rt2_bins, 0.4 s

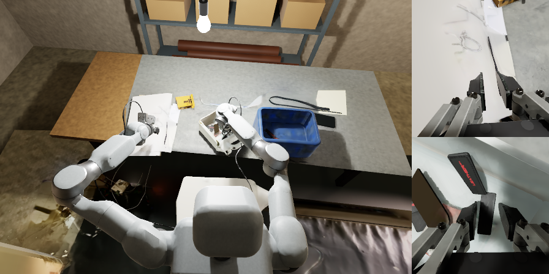R 707 -59 25, 19 -10 -98, -49 -87 0, 32. L 650 351 139, 58 -6 -81, -9 -100 0, 18. Camera -115 38 1240, 55 2 -84, 3 -100 -1

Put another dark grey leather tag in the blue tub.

0 128 128 124 128 128 128 175 128 128 128 128 128 128 208
